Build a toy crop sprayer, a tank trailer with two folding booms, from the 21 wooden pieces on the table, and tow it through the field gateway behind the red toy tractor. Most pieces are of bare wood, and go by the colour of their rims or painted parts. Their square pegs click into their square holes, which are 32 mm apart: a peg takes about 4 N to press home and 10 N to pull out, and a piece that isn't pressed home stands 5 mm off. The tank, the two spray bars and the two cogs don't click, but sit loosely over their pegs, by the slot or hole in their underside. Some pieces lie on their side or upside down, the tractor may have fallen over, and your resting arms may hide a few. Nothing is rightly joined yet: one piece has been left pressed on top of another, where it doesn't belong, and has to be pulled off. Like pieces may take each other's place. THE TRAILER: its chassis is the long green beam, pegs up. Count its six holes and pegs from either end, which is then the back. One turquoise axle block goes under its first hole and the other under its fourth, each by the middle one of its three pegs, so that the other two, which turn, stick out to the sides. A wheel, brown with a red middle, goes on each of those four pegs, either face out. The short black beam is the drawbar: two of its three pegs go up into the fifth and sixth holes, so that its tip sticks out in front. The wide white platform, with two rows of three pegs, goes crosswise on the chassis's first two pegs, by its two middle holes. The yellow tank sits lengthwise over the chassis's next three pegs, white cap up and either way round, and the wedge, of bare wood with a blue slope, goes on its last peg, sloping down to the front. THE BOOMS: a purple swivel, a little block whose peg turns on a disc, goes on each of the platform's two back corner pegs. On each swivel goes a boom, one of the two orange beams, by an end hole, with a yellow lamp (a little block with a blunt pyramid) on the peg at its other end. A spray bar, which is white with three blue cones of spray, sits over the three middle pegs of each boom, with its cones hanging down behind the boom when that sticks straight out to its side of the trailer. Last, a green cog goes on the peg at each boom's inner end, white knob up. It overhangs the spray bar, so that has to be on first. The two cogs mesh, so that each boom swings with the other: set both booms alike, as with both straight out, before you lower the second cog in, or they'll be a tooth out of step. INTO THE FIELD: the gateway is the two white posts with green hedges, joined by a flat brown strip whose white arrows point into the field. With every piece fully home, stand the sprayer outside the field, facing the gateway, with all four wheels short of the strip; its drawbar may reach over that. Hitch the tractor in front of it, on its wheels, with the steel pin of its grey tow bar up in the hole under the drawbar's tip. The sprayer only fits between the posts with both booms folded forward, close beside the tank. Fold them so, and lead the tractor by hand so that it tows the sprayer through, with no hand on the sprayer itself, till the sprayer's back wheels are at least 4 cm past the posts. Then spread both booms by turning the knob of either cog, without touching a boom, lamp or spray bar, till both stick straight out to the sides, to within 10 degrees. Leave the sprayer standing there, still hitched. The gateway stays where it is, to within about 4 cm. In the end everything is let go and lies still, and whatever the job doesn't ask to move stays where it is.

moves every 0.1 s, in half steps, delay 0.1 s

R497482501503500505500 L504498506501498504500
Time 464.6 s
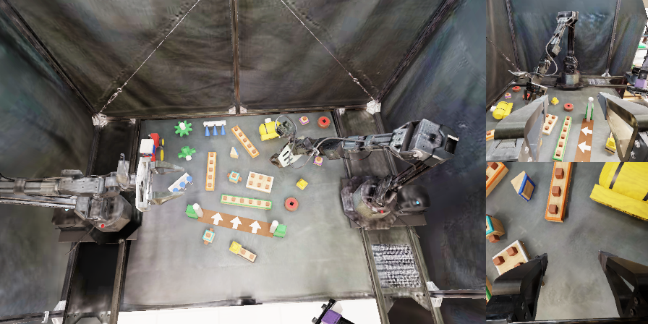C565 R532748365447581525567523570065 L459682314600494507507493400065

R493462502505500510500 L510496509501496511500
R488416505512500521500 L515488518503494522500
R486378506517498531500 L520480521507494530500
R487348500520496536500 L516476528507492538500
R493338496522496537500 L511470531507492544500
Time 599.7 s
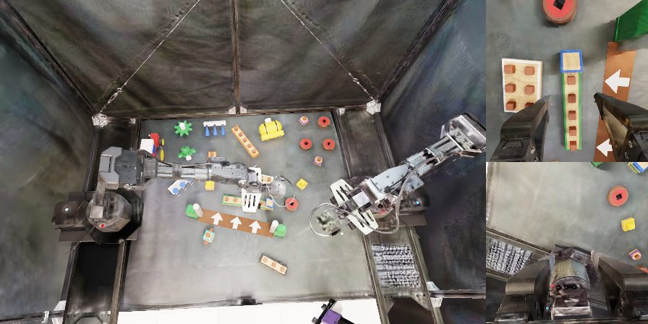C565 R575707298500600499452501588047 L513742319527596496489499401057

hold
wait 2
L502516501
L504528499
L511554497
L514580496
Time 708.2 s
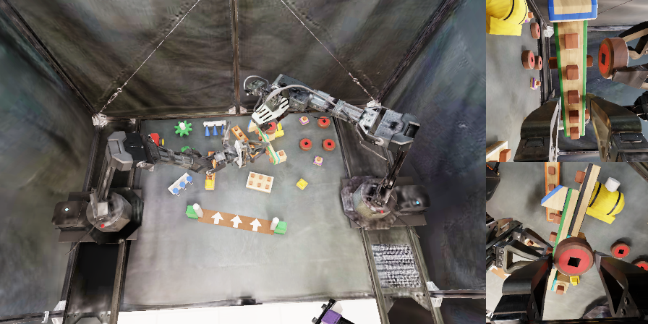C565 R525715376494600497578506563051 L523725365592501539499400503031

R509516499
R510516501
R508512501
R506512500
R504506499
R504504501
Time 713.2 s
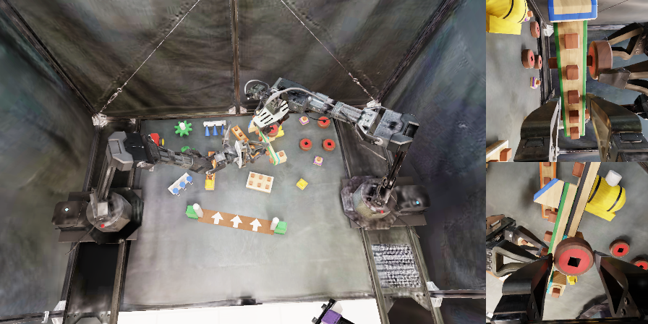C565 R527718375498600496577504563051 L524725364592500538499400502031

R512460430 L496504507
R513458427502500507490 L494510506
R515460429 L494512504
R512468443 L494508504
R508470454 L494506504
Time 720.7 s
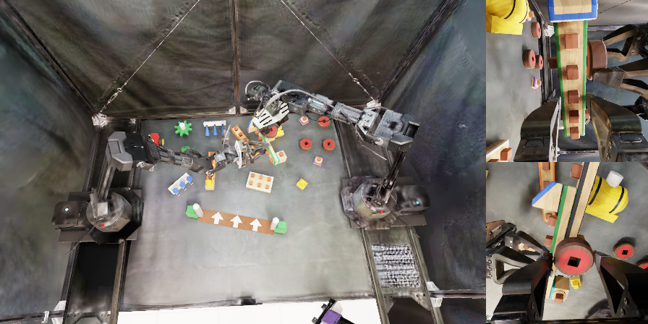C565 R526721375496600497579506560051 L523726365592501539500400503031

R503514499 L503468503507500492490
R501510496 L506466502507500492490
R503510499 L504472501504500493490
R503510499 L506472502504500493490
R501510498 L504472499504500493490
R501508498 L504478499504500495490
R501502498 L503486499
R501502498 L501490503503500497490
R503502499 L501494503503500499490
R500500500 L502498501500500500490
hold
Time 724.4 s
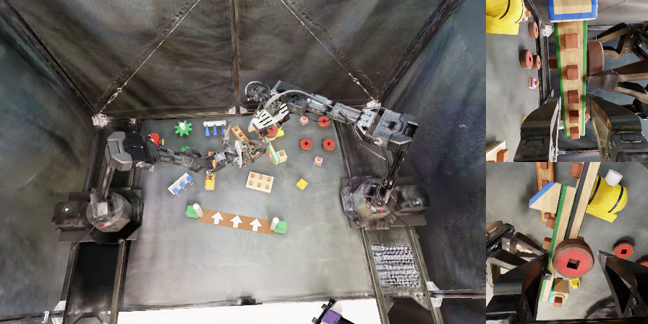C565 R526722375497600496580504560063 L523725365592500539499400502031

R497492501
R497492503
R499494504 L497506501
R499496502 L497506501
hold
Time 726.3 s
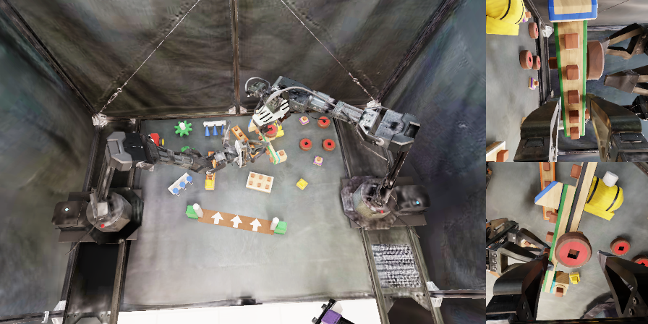C565 R526715375496600497579505561063 L523725365592500539499400502031

R608460543501538498500
R626514545501546498500
R626566539500544494500
R607608520500536494500
R597628506497530495500
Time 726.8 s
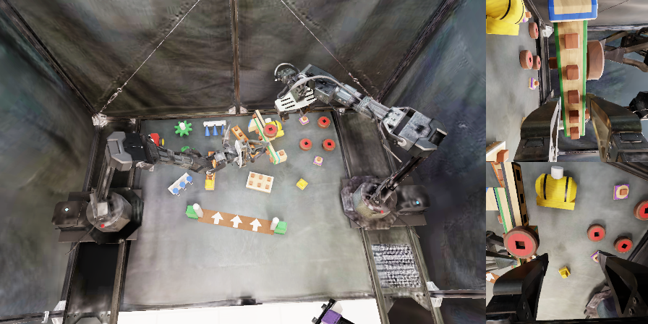C565 R547713383496600500592504538063 L523725365592500539499400502031

R586628494497526495500
R584622487497524495500
R568600486497518495500
R549580486497514497500
R531560489497508497500
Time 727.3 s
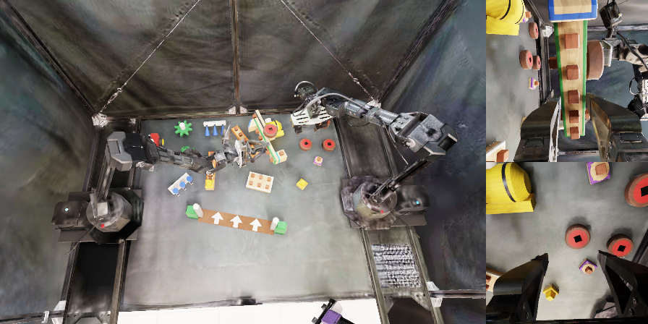C565 R562736382497600501597503523063 L523725365592500539499400502031

R520548492497504497500
R514534494495504496500
R513528492494504494500
R513524494494504494500
R513522492494502494500
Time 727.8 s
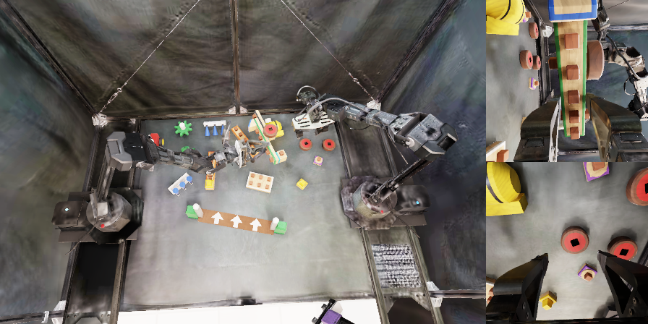C565 R563740382496600502598503521063 L523725365592500539499400502031

R513520492495502496500
R513518494495502496500
R512516495495502496500
R507510498
R505506497
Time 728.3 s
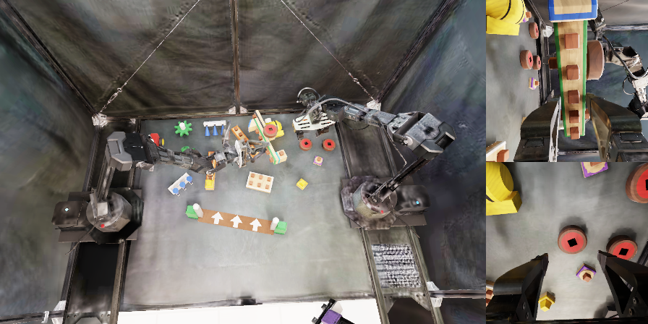C565 R564742381498600501598502520063 L523725365592500539499400502031

R501504496
hold
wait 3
R500514500
R498526499
R498542499
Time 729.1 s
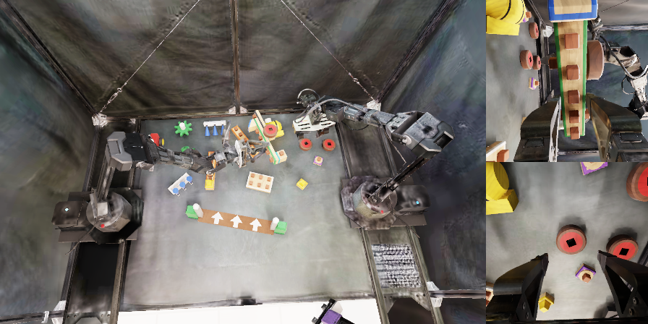C565 R565744381499600500598501520063 L523725365592500539499400502031

R498550499
R498548499
R498540499
R498534499
R496530499
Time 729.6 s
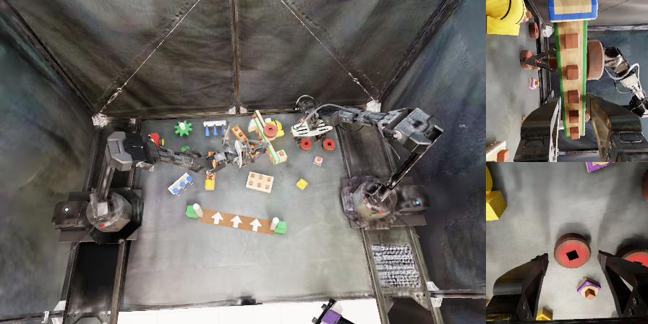C565 R565754381499600500598501520063 L523725365592500539499400502031

R498520499
R498508499
hold
hold
hold
R498500499500500500460
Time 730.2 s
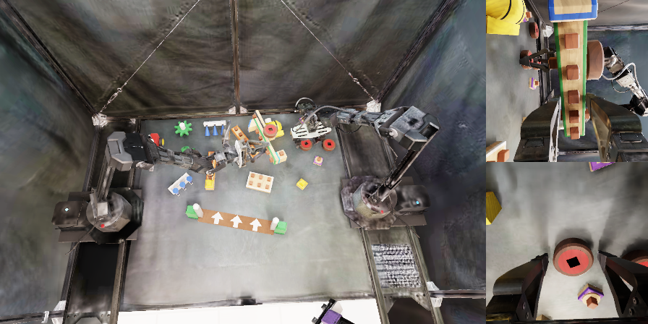C565 R565757381499600500598501520063 L523725365592500539499400502031

R499500497500500500460
R500500500502500501460
R500502500500500500460
R498498499502500501460
hold
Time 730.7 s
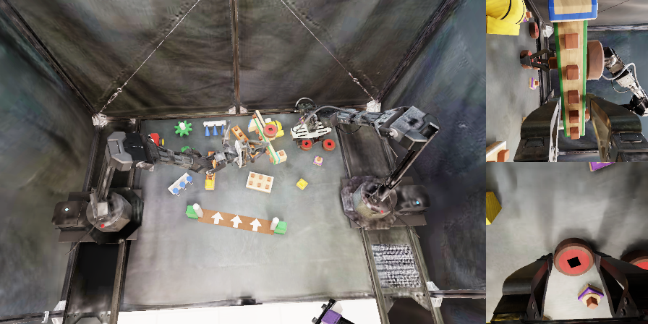C565 R565757381499600500598501520051 L523725365592500539499400502031

hold
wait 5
R499486502
R498474499
R500446500
R494422504
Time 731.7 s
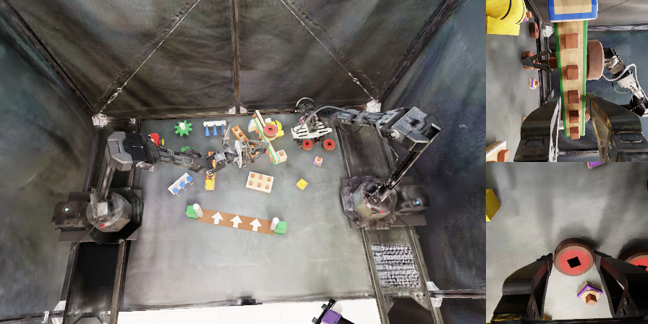C565 R565755380499600499598501520051 L523725365592500539499400502031

R486388506
R479368500501502503490
R447372483501508503490
R418386467501512504490
R400404445501512504490
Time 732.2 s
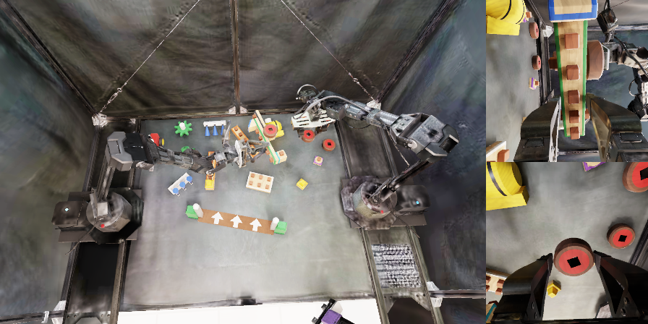C565 R560733378500600499599501516051 L523725365592500539499400502031

R395412434498512506490
R401418424498512506490
R405420417499514504490
R422432422497512503490
R437442427497508503490
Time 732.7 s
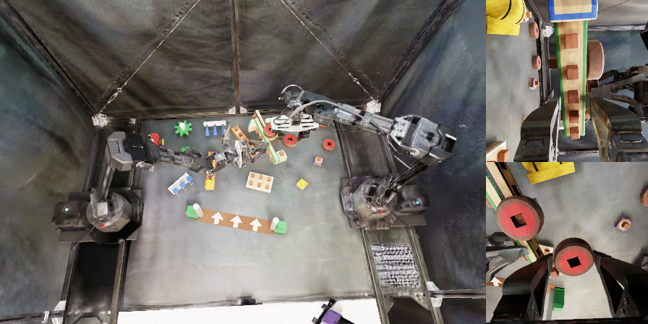C565 R539716362497600498600503504051 L523725365592500539499400502031

R462470454497506501490
R480496477
R492512493
R496518499
R501514498
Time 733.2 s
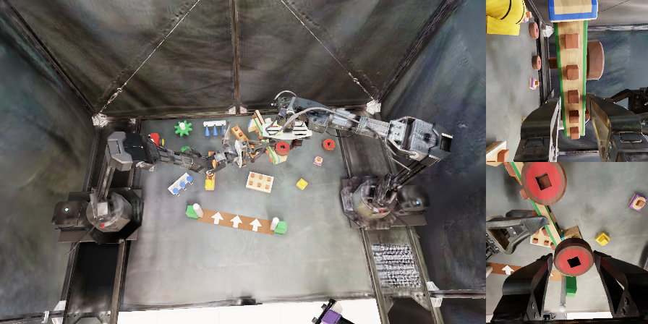C565 R533713353497600497600504501051 L523725365592500539499400502031

R500506500
hold
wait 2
R503506499
R504512499
R504514499
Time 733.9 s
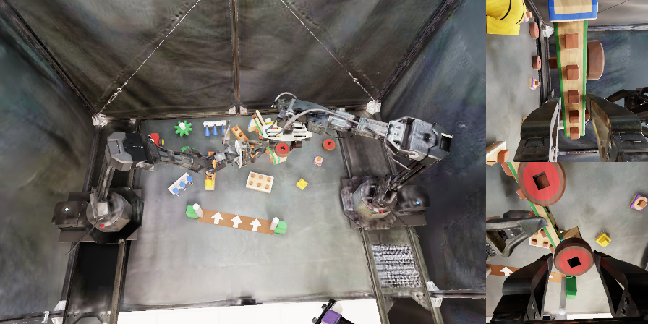C565 R533715353497600497600503501051 L523725365592500539499400502031

R503512499
R502508501
R500504500
R500504500
hold
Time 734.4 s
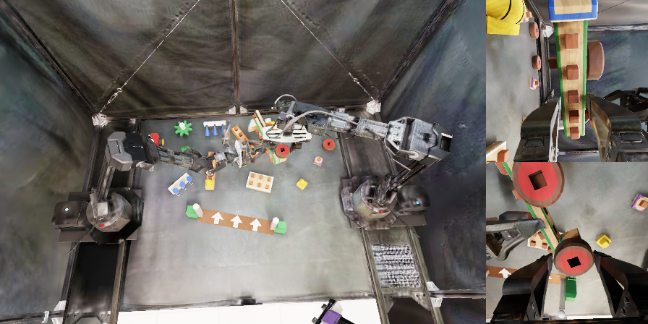C565 R534717353497600497600503501051 L523725365592500539499400502031

R502504501
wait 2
R500502500
R500504500
R502504501
R502504501
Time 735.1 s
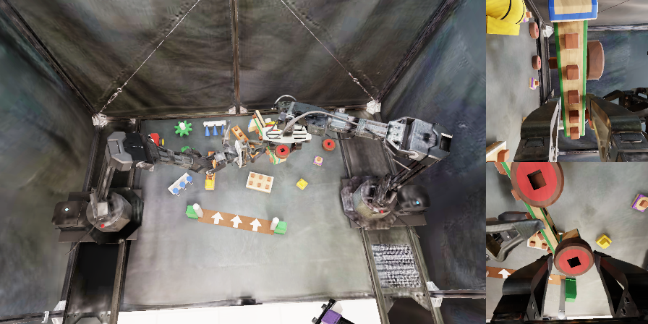C565 R534717353497600497600503501051 L523725365592500539499400502031

R497504501
R499508502
R500510500
R500508500
hold
hold
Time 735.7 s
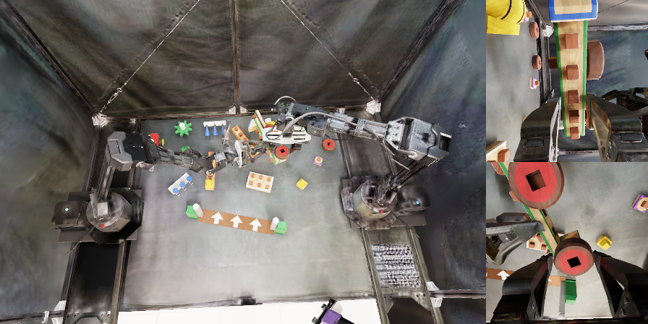C565 R534719353497600497600503501051 L523725365592500539499400502031

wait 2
R501502498 L500496500
R501506498 L500494500501500498490
R501508498 L501488504501498496490
R500508500 L501482503502500494490
R503510499 L503474503501500490490
R503510499501500498490 L503470503501500490490
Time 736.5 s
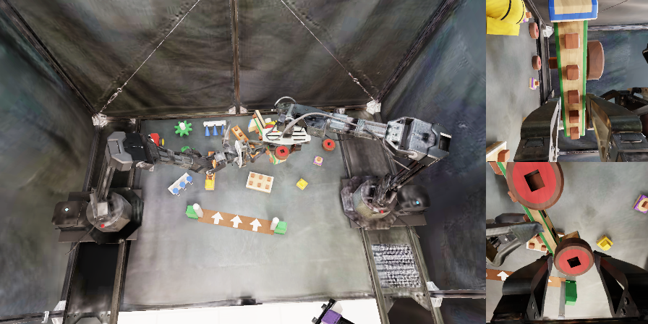C565 R534720353497600497600503501051 L523725365592500539499400502031

R501510498 L504472501501500492490
R501508498 L504472501501500492490
R501508498 L504472501501500492490
R501508498 L504472501501500492490
R501506498 L504478501502500494490
R501504498 L502486501
R499502497 L503490499501500498490
R499500497500500500490 L501494498
L500498500500500500490
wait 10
L500496500
hold
R500498500500500500514
R502500501500500500514
R502500501500500500512
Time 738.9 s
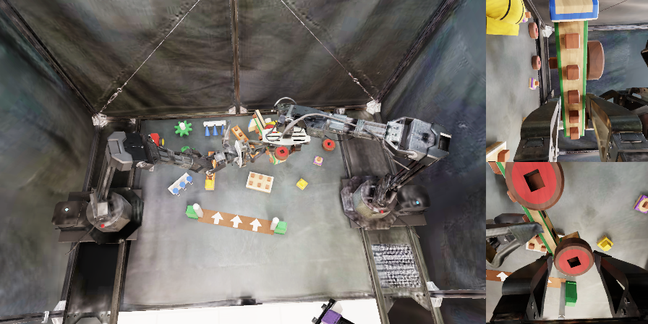C565 R534721353497600497600503501057 L523725365592499539499400502031

R501496504
R501496504
R499496504
R501496504
R501490504
R499486504
R499488504
R496488505
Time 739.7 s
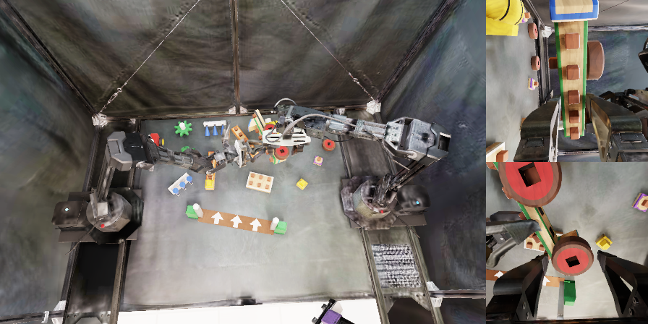C565 R534721352498600497600502501063 L523724365592499539498400502031

R494488504
R494490504
R494490504
R494490504
R497492503
R497494503
R499496502
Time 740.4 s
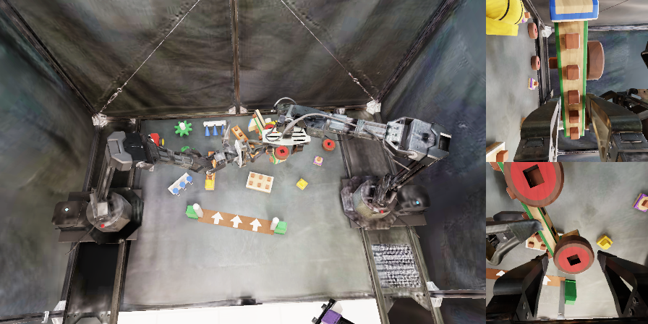C565 R534720352497600497600503501063 L523724365592499539498400502031

hold
hold
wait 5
R500488500
R501474503
R508456509500504500500
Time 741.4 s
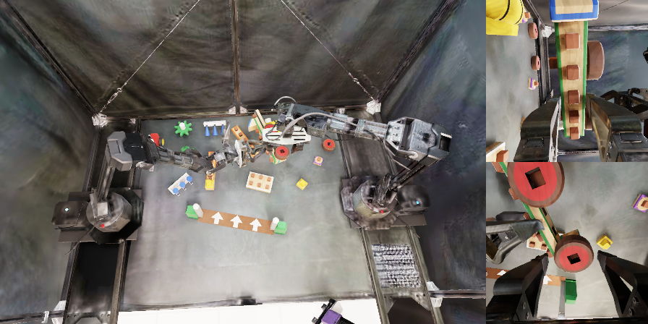C565 R534718353497600497600503501063 L523724365592499539498400502031

R512444516500506500500
R542472547502522501500
R570506571501536498500
R592536585501546496500
R604550582499550496500
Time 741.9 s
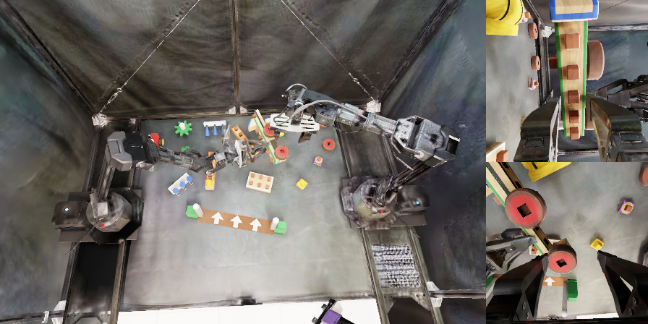C565 R541712362496600499599504487063 L523724365592499539498400502031

R611554565499548497500 L502502501510500503490
R616558558499550496500 L501500503518500508490
R620560545499550496500 L506502500539500515490
R622560538499550496500 L509504499556500522490
R625564524497550497500 L510502501569500527490
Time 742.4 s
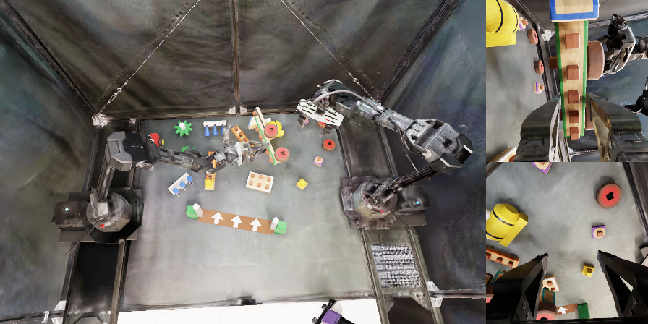C565 R564722378497600501587503450063 L523725365592500539506401484031

R626568514497550497500 L513504500574500530490
R600580503497540497500 L515504499576502531490
R575590495497532497500 L516506495576502531490
R539582490496516499500 L516508495578502532490
R518570489494506498500 L518508497578502532490
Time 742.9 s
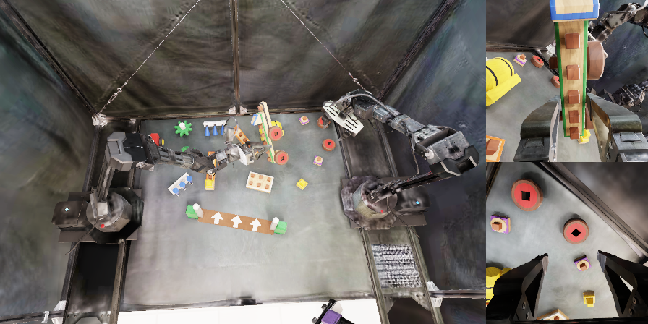C565 R585736382498600503567504426063 L524725366592499540529433431031

R508546488494502498500 L517510493576504531490
R504530487495500496500 L516516495576502533490
R506520487495500496500 L516518497576502533490
R504518489494500498500 L517516493576504533490
R504516487494500498500 L517516493574504532490
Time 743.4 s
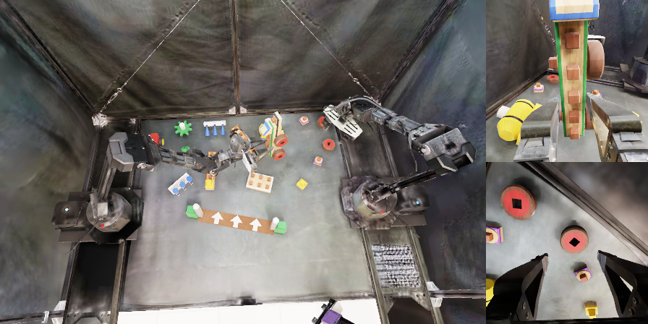C565 R586741383498600504566504425063 L526726367592498538538497408031

R505516485492500498500 L517514493576502533490
R503512490 L517514493576502533490
R502508494 L518512491574504532490
R499504496 L518510491574504532490
L517514493574504532490
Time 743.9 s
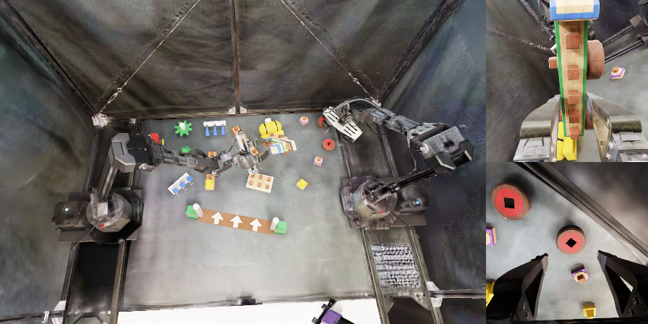C565 R587743381499600501566501425063 L528726367593500537529563428031

L518512489572504530490
L518512489572504530490
L519512487567504528490
L517514487563504527490
L516512490544502519490
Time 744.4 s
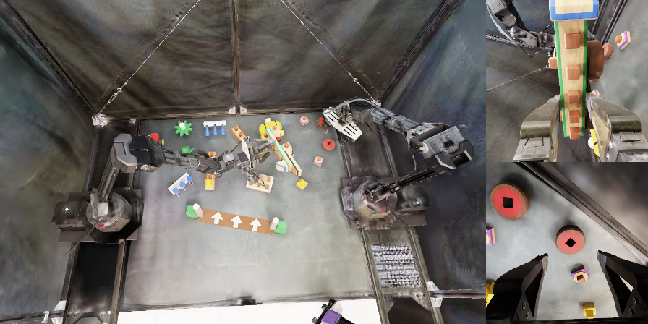C565 R587743381499600501566501425063 L530726366594501535506598480031

L513514494529502514490
L511514493512500508490
L509512492
L509514492
L508512494494502498490
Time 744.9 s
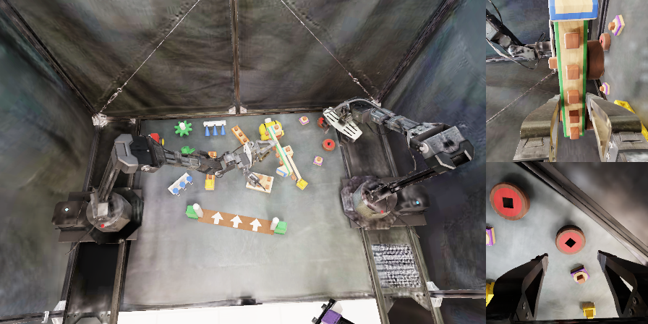C565 R587743381499600501566501425063 L530726366594503535497600501031

L508512494494502498490
L508512494492500498490
L505508497
L503504497
hold
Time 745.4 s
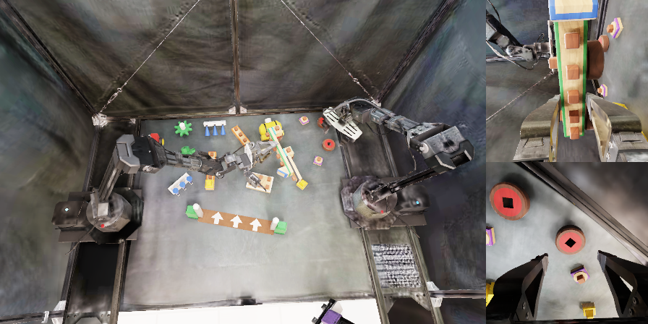C565 R587743381499600501566501425063 L531727366594503535497600499031

hold
hold
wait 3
R497512501500502500500
R495526503
R496542501500504500500
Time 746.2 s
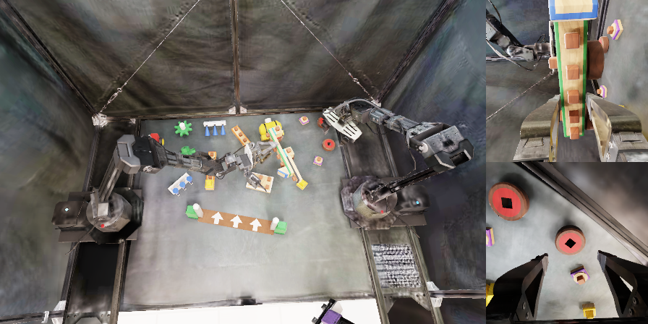C565 R587744381499600500566501425063 L531728365594503535498600498031

R496550501
R497546501
R498540499
R498532499
R498530499
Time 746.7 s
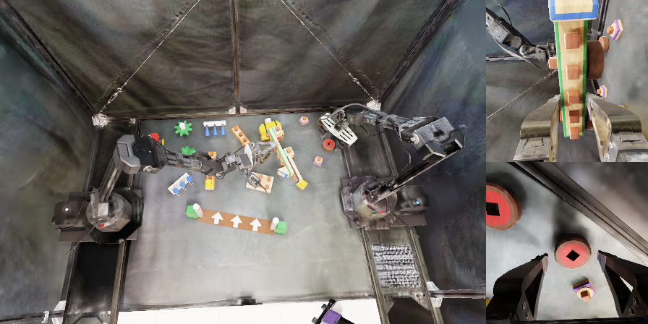C565 R587754381499600501565501424063 L531728365594503535498600498031

R498520499
R498510499
R499502497
hold
hold
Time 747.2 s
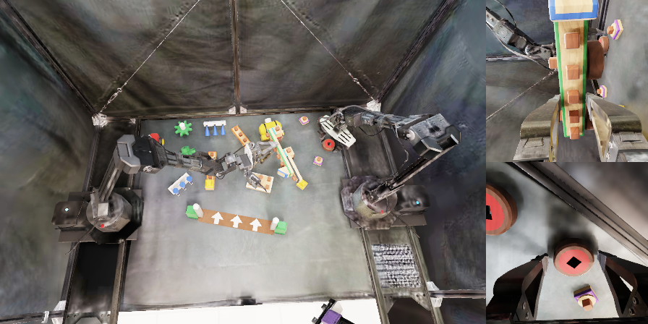C565 R586757381499600501564501424063 L531728365594503535498600498031

R498500499502502501460
R498500499500502500460
R499498502502500501460
R500498500500500500460
R500500500500500500460
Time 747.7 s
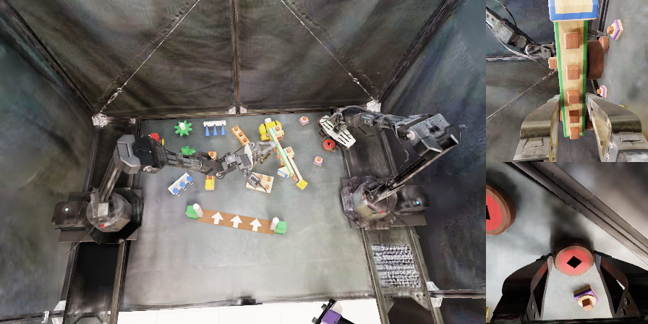C565 R586757381499600501564501423051 L531728365594503535498600498031

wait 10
R501484503
R499466502
R500436500
R498410506
R479382506
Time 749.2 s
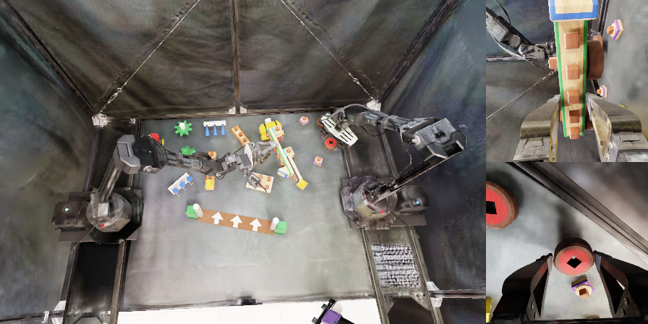C565 R587750380499600500564501423051 L531728365594503535498600498031

R461364504502502501490
R416380494502504501490
R383404485502506501490
R363424468500504500490
R362434458500504500490
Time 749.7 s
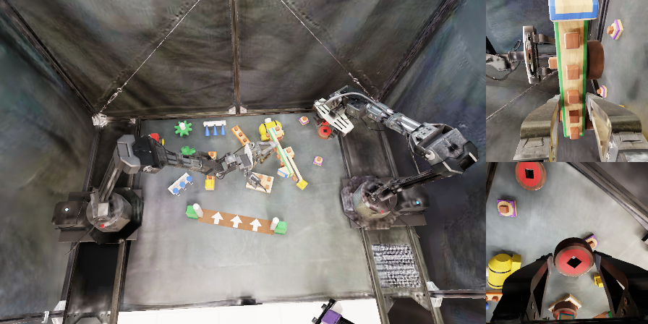C565 R571727378499600501560501420051 L531728365594503535498600498031

R369438443500506500490
R375438432500506500490
R389444426
R403450424500504500490
R438476446
